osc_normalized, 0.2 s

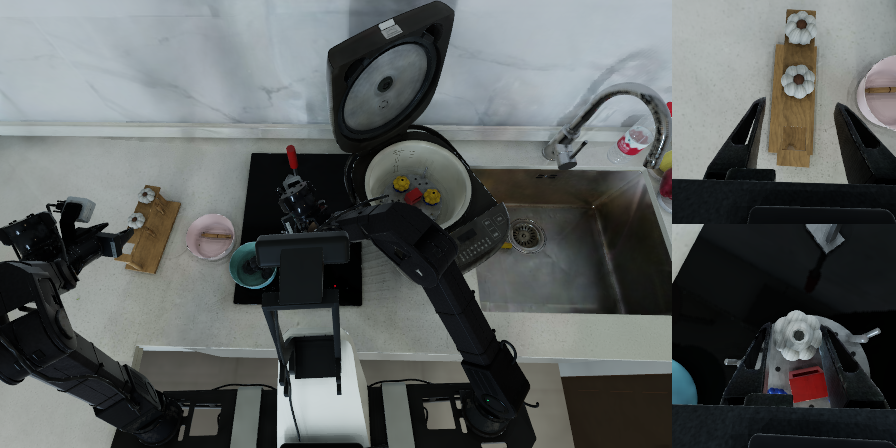R 411 41 268, 58 28 -76, 42 -91 -1, 39. L 343 433 364, 71 -12 -69, -17 -99 0, 55. Camera 20 -43 1116, 39 0 -92, -3 -100 -1

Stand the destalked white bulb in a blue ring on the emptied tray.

[-0.003, 0.001, -0.002, 0.000, 0.000, 0.000, 1.00, 0.000, 0.000, 0.000, 0.000, 0.000, 0.000, -0.09]
